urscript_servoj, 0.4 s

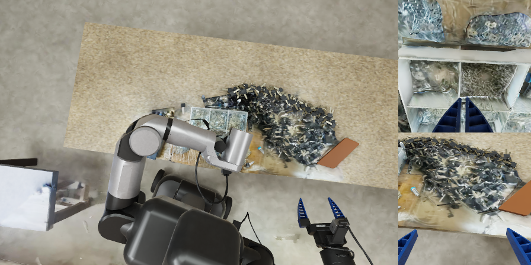R joints 62 -47 -69 -130 55 -57 44, 240 -412 172, 76 31 -57, 37 -93 -2, 102. L joints -117 33 -87 -95 -78 -78 -16, 345 -30 90, 13 5 -99, -34 94 1, 5. Camera 271 57 1034, 7 3 -100, 35 -94 0
servoj([1.0775, -0.8189, -1.2065, -2.2650, 0.9629, -0.9955, 0.7617]) # right
rq_move(0) # right
servoj([-2.0370, 0.5763, -1.5259, -1.6556, -1.3687, -1.3670, -0.2761]) # left
rq_move(244) # left

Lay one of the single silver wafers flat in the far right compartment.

servoj([-1.9530, 0.5918, -1.4847, -1.5128, -1.4030, -1.3326, 0.4188]) # left
rq_move(255) # left
